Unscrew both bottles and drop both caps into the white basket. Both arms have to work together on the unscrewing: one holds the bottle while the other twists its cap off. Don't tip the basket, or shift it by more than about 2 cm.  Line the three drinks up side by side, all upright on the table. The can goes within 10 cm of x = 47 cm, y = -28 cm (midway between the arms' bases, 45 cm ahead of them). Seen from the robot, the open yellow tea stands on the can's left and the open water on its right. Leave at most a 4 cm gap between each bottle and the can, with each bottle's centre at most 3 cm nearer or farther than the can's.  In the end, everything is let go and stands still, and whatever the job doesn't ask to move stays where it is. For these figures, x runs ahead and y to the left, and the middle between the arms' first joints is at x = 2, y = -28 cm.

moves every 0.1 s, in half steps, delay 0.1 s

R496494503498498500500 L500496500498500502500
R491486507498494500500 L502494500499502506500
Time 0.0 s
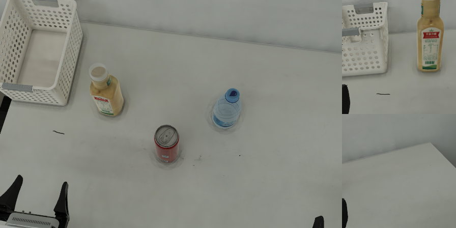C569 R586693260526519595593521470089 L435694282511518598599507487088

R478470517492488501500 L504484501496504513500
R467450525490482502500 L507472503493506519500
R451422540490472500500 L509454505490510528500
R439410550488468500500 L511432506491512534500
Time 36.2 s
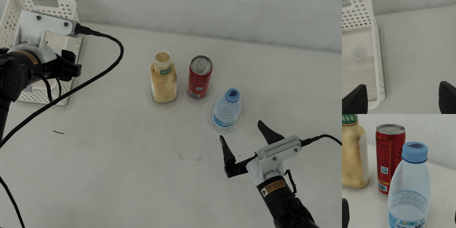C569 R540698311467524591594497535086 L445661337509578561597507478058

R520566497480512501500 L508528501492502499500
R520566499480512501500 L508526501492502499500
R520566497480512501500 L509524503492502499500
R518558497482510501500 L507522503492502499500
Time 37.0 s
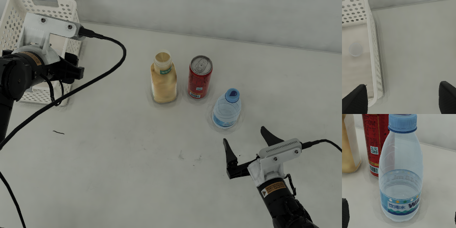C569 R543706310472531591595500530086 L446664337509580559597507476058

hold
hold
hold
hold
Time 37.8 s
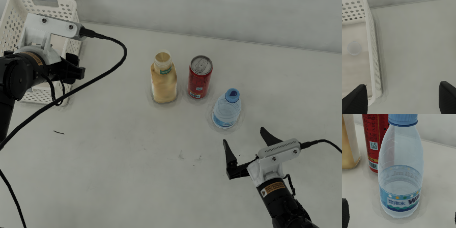C569 R543708310472534590595499530086 L446664337509581558597506477058

R477528564511500504500
R481514560513500504500
R480506566513500504500
R477502572513500504500
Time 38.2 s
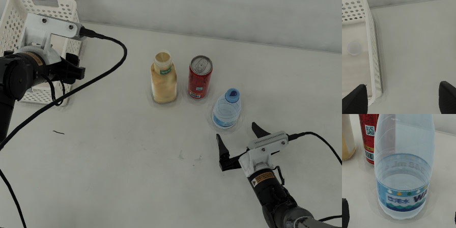C569 R540717318472534590595499530086 L446664337509581558597506477058

R476492579513500504500
R475482577511500504500
R481474560511500504500
R486474543507500503500
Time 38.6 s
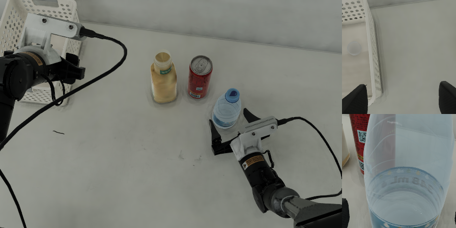C569 R537720329471532590595499531086 L446664337509581558597506477058

R492474526507500503500
R495474517507500503500
R496472513507500503460
R496470511507500503460
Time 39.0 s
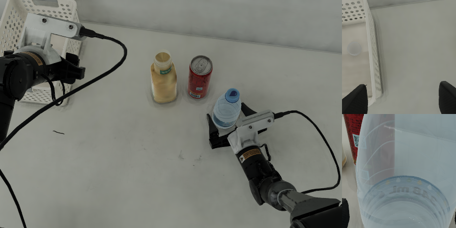C569 R536721332471532590595499531080 L446664337509581559597506477058

R498470510507500503460
R495470509507500503460
R495472509507500503460
R497472509507500503460
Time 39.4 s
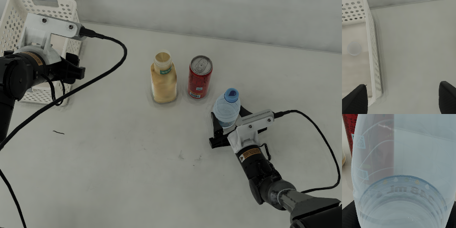C569 R536721332471533590595499530064 L446664337509581559597506477058

R497456507507500503490
R497440505509500503490
R499422504509500503490
R497408507511500504490
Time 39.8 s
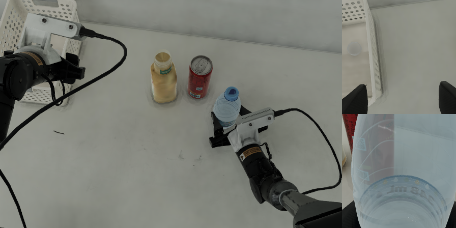C569 R536719332472535589595499530064 L446664337509581559597506477058

R497426507511500504490
R497446509511500504490
R499464508511500504490
R499470508510500502490
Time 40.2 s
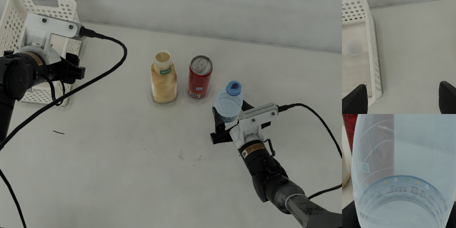C569 R536712332472534590595500530064 L446664337509581559597506477058

R497470509510500502490
R497470509510500502490
R499472508510500502490
R499476506509500503490
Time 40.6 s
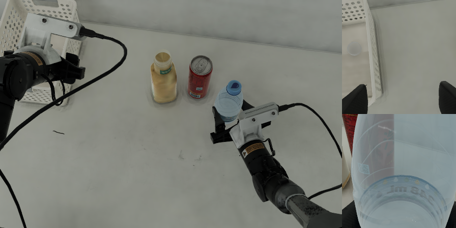C569 R536711332472533590595500530063 L446664337509581559597506477058

R499482504506500501490
R500490502
R500496502
hold
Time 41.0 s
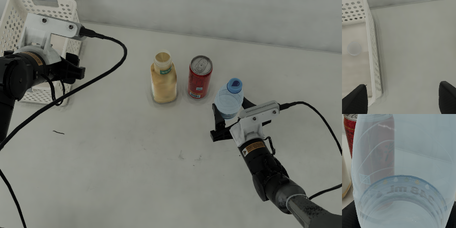C569 R535709333471530591595499530063 L446664337509581559597506477058

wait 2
R498502498502498498490 L504498499500504502500
R495502497504496497490 L508498499500506502500
R489504494507492491490 L518496499501514506500
R484508488510488486490 L528494500503520510500
R473514480515482478490 L544492499504530514500
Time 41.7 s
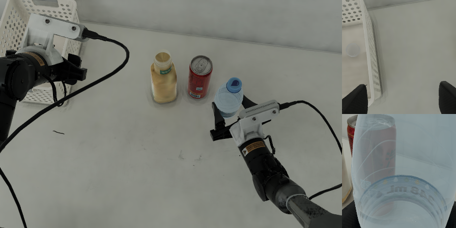C569 R535707333470527592595497532063 L448664337510581558596508473058

R466522473516476471490 L554488498507536517500
R461526470517474465490 L561488499507542519500
R459528468517472463490 L562488497507544521500
R463528469515474465490 L562488497509544521500
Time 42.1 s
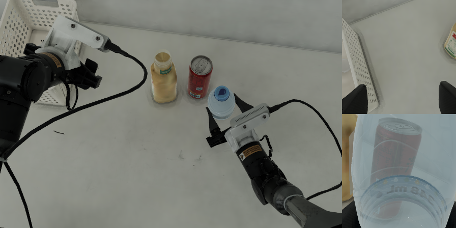C569 R529707330462521590587476543063 L458664337516580558586518452058

R469528472512476470490 L564490492507544521500
R478526477509482476490 L563492490507544521500
R485526482505486481490 L563492490507544521500
R494524487500492488490 L563496486507544521495
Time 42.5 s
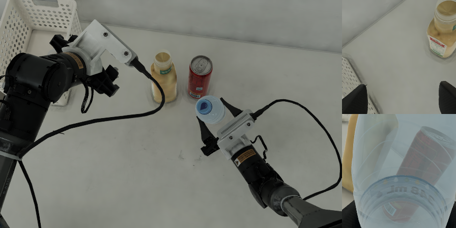C569 R525708327454519587578461550063 L468663336521580557571527435058

R498524490497496492490 L563498486507544521495
R503522491495498497490 L562500484507544521500
R505522491493500497490 L562500482507544521500
R505520493494500499490 L561502478507544521500
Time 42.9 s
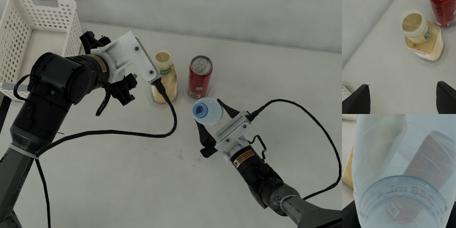C569 R524708327452519586574457551063 L479665334526580554550536421054

R505522493494500499490 L561504477507544521500
R505518495 L561506475507544521500
R503514495 L559510475507544521500
R502506498 L558512471507544521500
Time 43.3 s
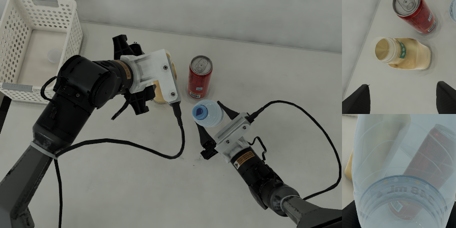C569 R524710326452521585574458552063 L491667331531582549524543413054

L556514469507544521500
L554516468507544521500
L553518466507544521500
L551520462505544521500
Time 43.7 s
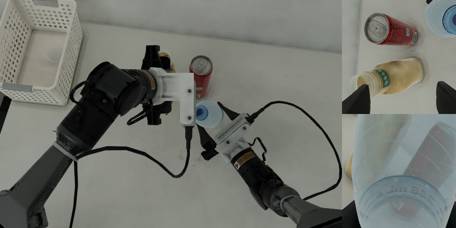C569 R524711326452521585574458552063 L502673326534584542494547412054

L549522460505544521500
L544524459505544521500
L540526457505542521500
L532520461505536517500
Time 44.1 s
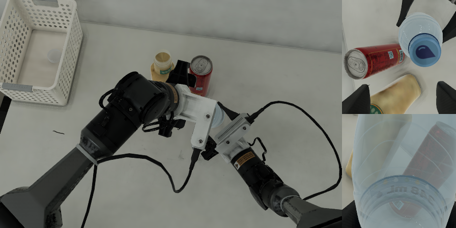C569 R524711326452521585574458552063 L511678321535586536470547417054

L525518464502530516500
L512510474502522512500
L503506479502516510500
L494498487501508508500
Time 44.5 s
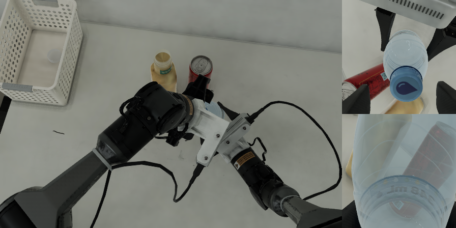C569 R524711326452521585574458552063 L517682316535588532453546424054

L490494489499504506500
L489494492
L489494492
L489490494
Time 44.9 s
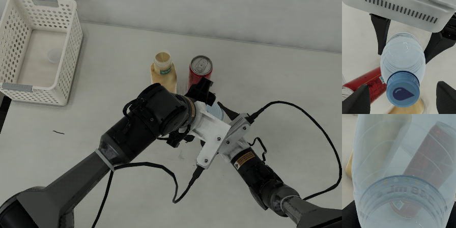C569 R524711326452521585574458552063 L517683316534589531452545425054

L489488494
L491488495
L493490497
L496492499
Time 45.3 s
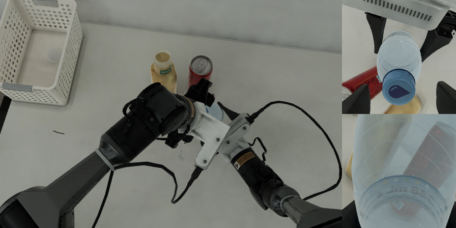C569 R524711326452521585574458552063 L516683315533590530451543425054

L498492498
L498492498
L498494498
L500496500
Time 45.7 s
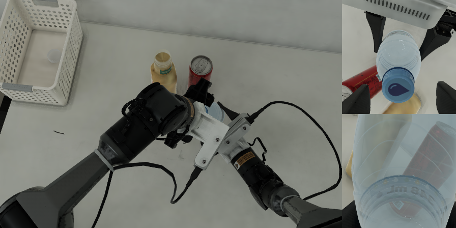C569 R524711326452521585574458552063 L516682315533590530451543425054

hold
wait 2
L499504508498498500500
L500508514496498503500
L502514516
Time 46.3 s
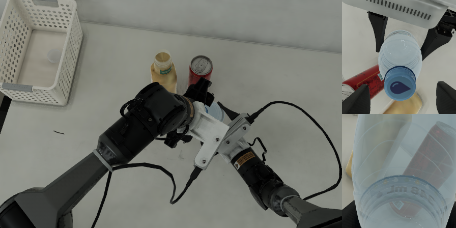C569 R524711326452521585574458552063 L516681315533589531451544425054

L504526514495498505500
L504532514495498505500
L503528510
L503526510
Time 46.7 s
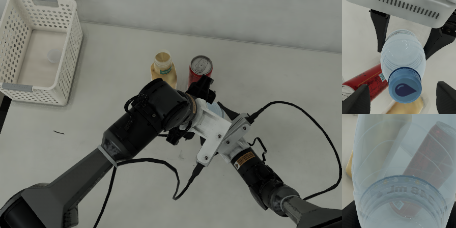C569 R524711326452521585574458552063 L516683317532590530450543424054

L503524510
L503522510
L503520510
L503518508
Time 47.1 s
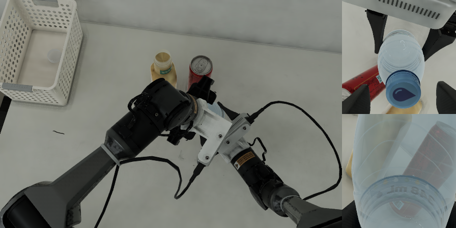C569 R524711326452521585574458552063 L517684317531590529450542424054

L503516508
L501516508
L501516508
L501516508
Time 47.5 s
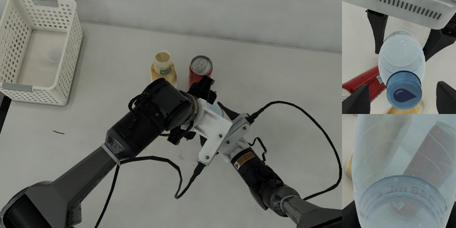C569 R524711326452521585574458552063 L517685317531590529450542424054

L501514506
L500510502
L500506500
hold
